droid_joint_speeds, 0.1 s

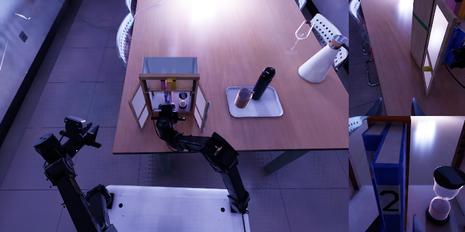R joints 50 120 70 37 51 10, 443 21 126, 98 -2 -18, -2 -100 -1, 27. L joints 37 40 56 -46 51 26, 239 308 293, 89 -29 -34, -32 -95 -1, 27. Camera -100 -38 962, 51 3 -86, 3 -100 -2

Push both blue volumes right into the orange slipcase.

[0.09, -0.06, -0.17, 0.10, 0.09, 0.04, 0.68, 0.00, 0.00, 0.00, 0.00, 0.00, 0.00, 0.67]
